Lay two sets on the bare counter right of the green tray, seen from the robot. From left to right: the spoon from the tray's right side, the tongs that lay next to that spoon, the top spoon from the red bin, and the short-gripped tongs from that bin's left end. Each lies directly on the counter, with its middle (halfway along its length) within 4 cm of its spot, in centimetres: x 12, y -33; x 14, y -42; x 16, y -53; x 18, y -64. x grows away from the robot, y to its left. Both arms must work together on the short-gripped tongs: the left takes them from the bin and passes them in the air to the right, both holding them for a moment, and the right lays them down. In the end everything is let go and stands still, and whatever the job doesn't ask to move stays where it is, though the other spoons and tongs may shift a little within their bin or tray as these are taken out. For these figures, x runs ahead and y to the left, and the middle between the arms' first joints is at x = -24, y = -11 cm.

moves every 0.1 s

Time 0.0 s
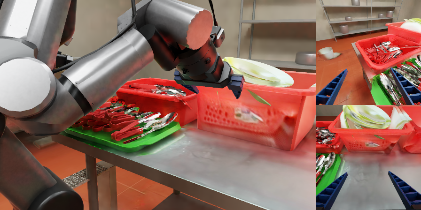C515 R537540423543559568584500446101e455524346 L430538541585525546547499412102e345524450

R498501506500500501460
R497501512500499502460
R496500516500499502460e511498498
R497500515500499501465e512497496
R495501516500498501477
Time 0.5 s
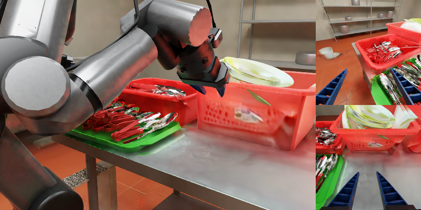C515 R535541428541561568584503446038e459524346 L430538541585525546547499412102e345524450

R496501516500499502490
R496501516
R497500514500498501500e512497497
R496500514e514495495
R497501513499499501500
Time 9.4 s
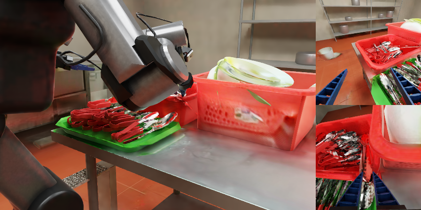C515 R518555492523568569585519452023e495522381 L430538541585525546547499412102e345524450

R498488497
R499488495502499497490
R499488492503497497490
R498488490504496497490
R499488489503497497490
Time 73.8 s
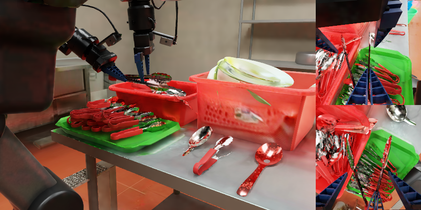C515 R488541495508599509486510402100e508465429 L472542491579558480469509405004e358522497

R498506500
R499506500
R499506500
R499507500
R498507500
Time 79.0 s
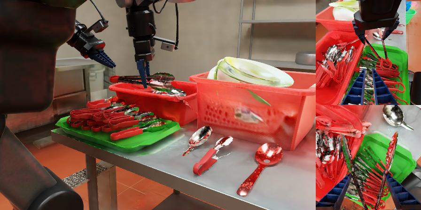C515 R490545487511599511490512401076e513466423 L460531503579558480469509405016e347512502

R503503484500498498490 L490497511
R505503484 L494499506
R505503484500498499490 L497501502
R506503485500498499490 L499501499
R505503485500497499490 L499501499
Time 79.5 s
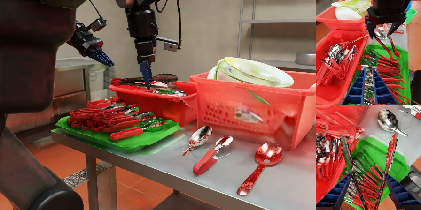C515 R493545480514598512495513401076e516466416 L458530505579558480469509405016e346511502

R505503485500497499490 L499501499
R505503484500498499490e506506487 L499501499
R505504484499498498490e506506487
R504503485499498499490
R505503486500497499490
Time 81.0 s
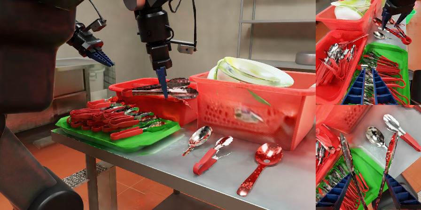C515 R504547461518597515511513401076e524465396 L458531505578559479469509405016e346511502

R508505487499497500490
R508505487499497499490
R509504487499497499490
R508504486499497500490e502504483
R508504486499497500490e502504483
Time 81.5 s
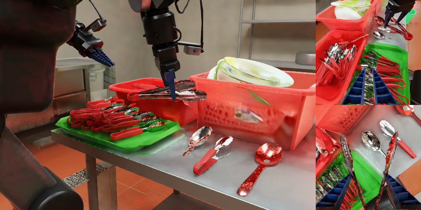C515 R509548455519597515518512402076e525464389 L458531505578559479469509405016e346511502

R508505487499497500490
R508504488500497500490
R509504487500497500490
R509505486499497500490
R509505487499497500490
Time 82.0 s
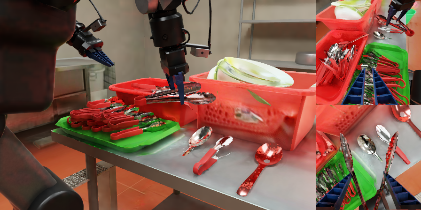C515 R514549450519597516524511404076e525464381 L458531505578559479469509405016e346511502

R508505487499497500490
R508505487499497500490
R508505487499497500490
R509504487499497499490
R508504487499497499490
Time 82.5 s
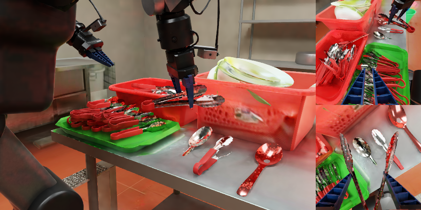C515 R519550444519597516530510405076e524462374 L458531505578559479469509405016e346511502

R508505487499497500490
R508505486499497500490
R509505486499498500490
R508505487499497500490
R509505487499497500490
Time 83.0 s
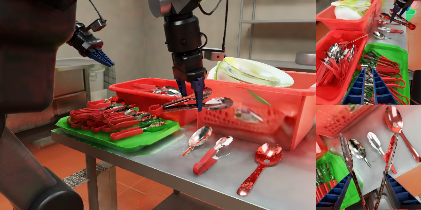C515 R524552439519597517537509407076e523461368 L458531505578559479469509405016e346511502

R509504487499498500490
R509504487499498500490
R509505487499497500490
R510506487499497500490
R509505487499498500490
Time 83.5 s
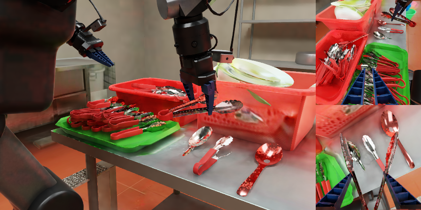C515 R529553434520596518542508410076e521459363 L458531505578559479469509405016e346511502

R509505487499498500490
R509505487499497500490
R509505487499498500490
R509505487499498500490
R509506488499497501490
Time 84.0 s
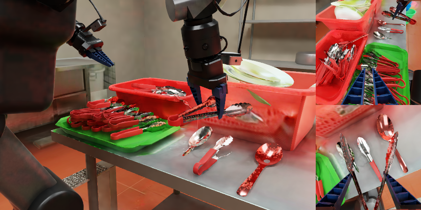C515 R534554429520596518548507413076e520457358 L458531505578559479469509405016e346511502

R510506488499498501490
R511506488499498500490
R510506488499498500490
R510506488499498500490
R510505489499498500490
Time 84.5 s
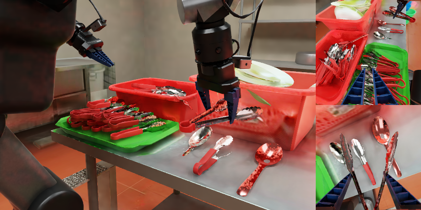C515 R540556424519596518553505415076e518457355 L458531505578559479469509405016e346511502

R510506489499498501490
R510506488499497501490
R511506488
R511506490499498500490
R511506490499497500490
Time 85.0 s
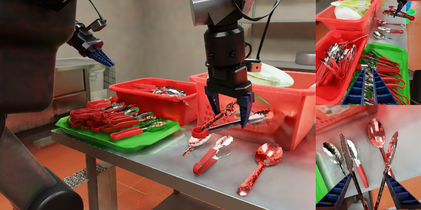C515 R546558420519597519558504419076e517456354 L458531505578559479469509405016e346511502

R511506490
R511506490499499500490e499506496
R511507490499497500490e499506496
R510507490
R510507491499498501490
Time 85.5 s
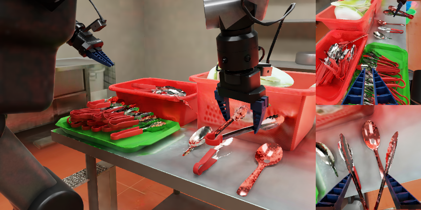C515 R552560416518597518562503422076e517458352 L458531505578559479469509405016e346511502

R511506492499497501490
R511507492
R511507491500498500490
R510507491499497500490
R511507491
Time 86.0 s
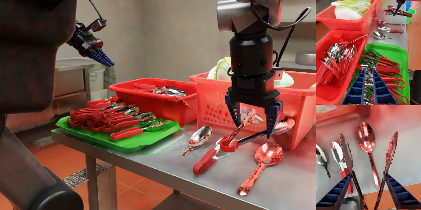C515 R559562412518597519566502425076e517459353 L458531505578559479469509405016e346511502

R511507492499498501490
R511508492
R511507492499498500490
R505505495
R506505495500499501490
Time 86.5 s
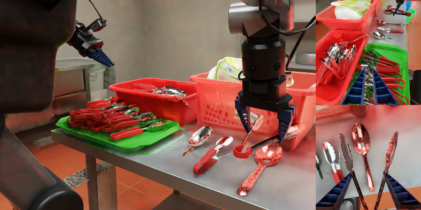C515 R564564409517597518569502428076e518461354 L458531505578559479469509405016e346511502

R508507494500498501490
R512507492499498500490
R511507493499498501490
R511506493500498501490
R511507493500498500490
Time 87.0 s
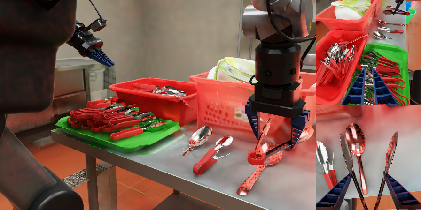C515 R570566406515597519573501432076e519463356 L458531505578559479469509405016e346511502

R512507493499498500490
R511507493499498500490
R506504496
R505506495500499501490
R508508495
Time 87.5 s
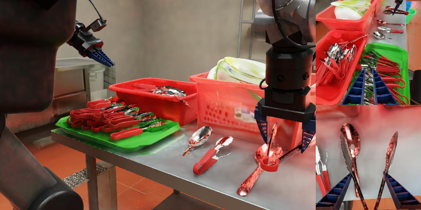C515 R575568404515597519576501435076e520466358 L458531505578559479469509405016e346511502

R511509492499499501490
R510509494499498500490
R511509494500498500490
R510509494500498501490
R510509493499499501490
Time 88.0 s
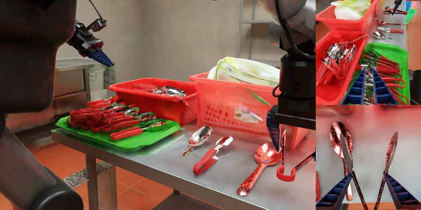C515 R581572401514597518579500438076e521471361 L458531505578559479469509405016e346511502

R509509494499498500490
R505506496e500512503
R503508497e499512503
R502511499
R501512498
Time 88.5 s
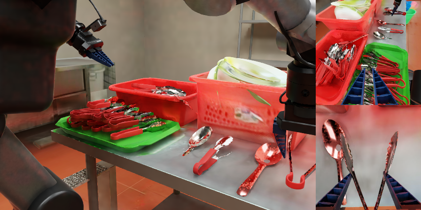C515 R584575400514597518580499440076e521476364 L458531505578559479469509405016e346511502

R501511499
R501510499
R500509499
R500508499
R500508498
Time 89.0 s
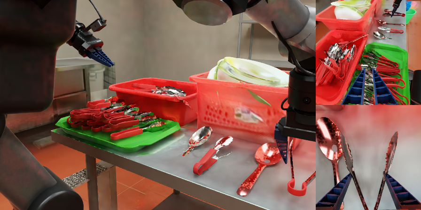C515 R585579399514597518580499440076e521480367 L458531505578559479469509405016e346511502

R500507499500499501490
R500507499
R501507499
R500506499
R500506500
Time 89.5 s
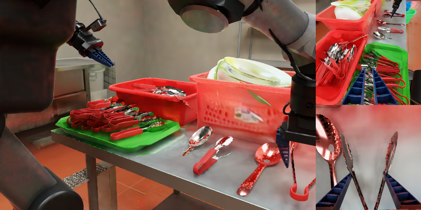C515 R586581399514597518581500441076e521483370 L458531505578559479469509405016e346511502

R500506500
R500506499
R500506500
R500506500
R500506500
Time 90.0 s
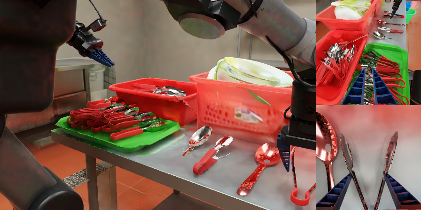C515 R587584399513597518581500441076e521485372 L458531505578559479469509405016e346511502

R500504500
R500502501
hold
hold
hold
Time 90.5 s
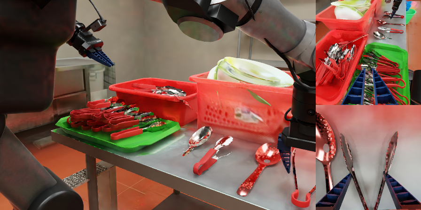C515 R587584399513597518580500441076e521486373 L458531505578559479469509405016e346511502

hold
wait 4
R500500500500500500525
R500500500500500500526
R500499500500500500520
hold
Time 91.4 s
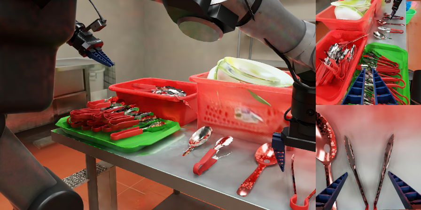C515 R587584399513597518580500441100e521486373 L458531505578559479469509405016e346511502

R498494499
R497488497
R496487494
R496488494
R495488495
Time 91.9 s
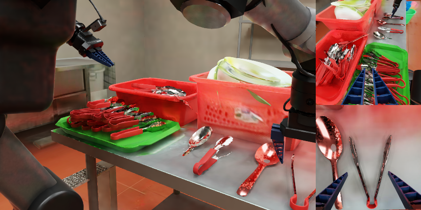C515 R585578399513597519580501440100e521480367 L458531505578559479469509405016e346511502

R496487494
R496487494
R494488496
R493488498
R493488498
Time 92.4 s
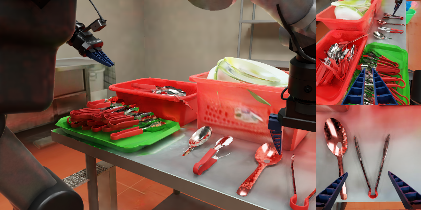C515 R583572397513597518580501440100e521474361 L458531505578559479469509405016e346511502

R493487499
R493487499
R493487500
R494488499
R493488500
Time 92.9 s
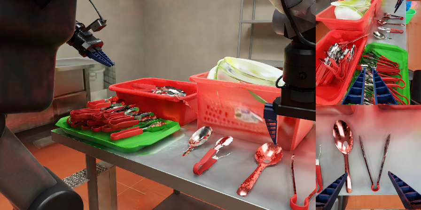C515 R579565398513597519580500440100e519468356 L458531505578559479469509405016e346511502

R492488500
R491488500
R491488500
R491488500
R491488501
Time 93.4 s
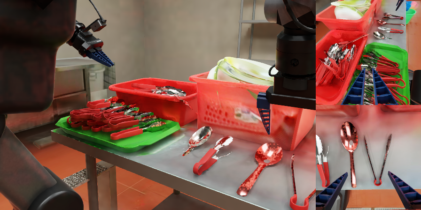C515 R575559398513597518580500440100e518462353 L458531505578559479469509405016e346511502

R492488500
R492488501
R492488501
R491488502
R492487501
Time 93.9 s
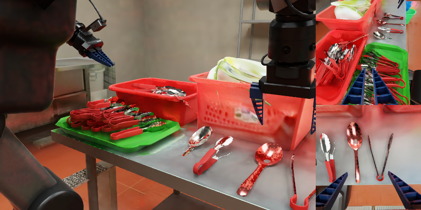C515 R571553399513597518580500440100e516457350 L458531505578559479469509405016e346511502

R492487501
R492487501
R492488502
R495493501
R499497500
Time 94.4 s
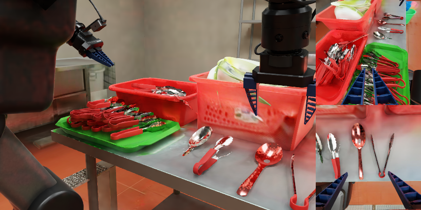C515 R567548400513597518580500440100e514454348 L458531505578559479469509405016e346511502

hold
hold
hold
hold
hold
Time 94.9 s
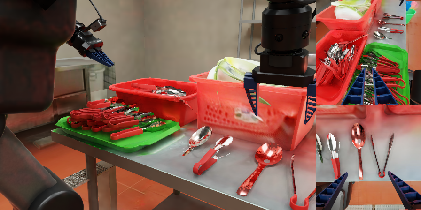C515 R567548400513597518580500440100e514454348 L458531505578559479469509405016e346511502

hold
hold
hold
hold
hold
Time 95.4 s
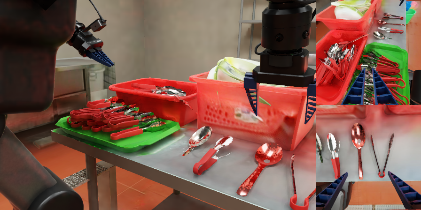C515 R567548399513597518580500440100e514454348 L458531505578559479469509405016e346511502

hold
hold
hold
hold
hold
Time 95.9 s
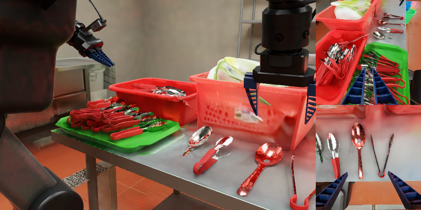C515 R568548399513597518580500440100e514454348 L458531505578559479469509405016e346511502

done
